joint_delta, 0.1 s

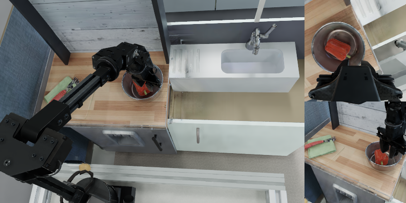R joints -20 6 22 0 57 5, 287 -107 93, 2 -4 -100, -45 -89 3, 25. Camera -8 -248 704, 37 18 -91, 7 -98 -17

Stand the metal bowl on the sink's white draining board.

R478522492510494491499
